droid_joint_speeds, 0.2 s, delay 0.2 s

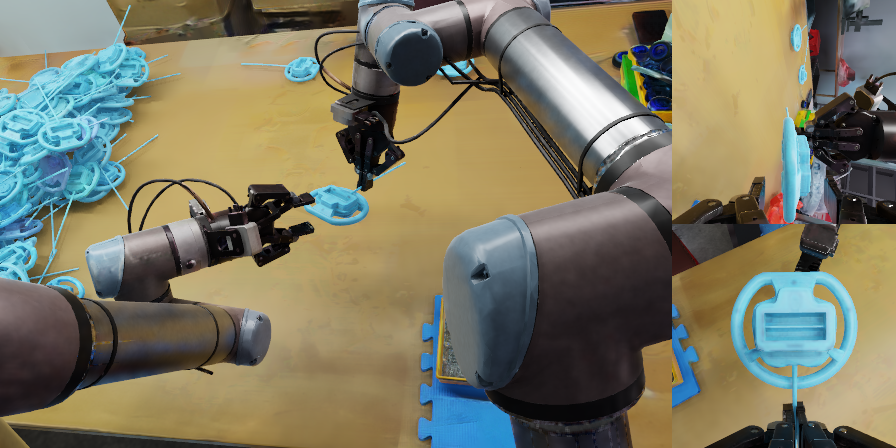R joints 109 -50 55 -81 -74 50, 598 117 193, -29 19 -94, 53 85 1, 4. L joints 83 -76 138 -216 -132 102, 494 197 234, 57 -76 -32, 29 -18 94, 52. Camera 4 -14 839, 60 20 -77, 12 -98 -16

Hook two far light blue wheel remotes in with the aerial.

[0.00, 0.00, 0.00, 0.00, 0.00, 0.00, 1.00, -0.06, 0.07, -0.04, -0.04, 0.06, -0.02, 0.45]
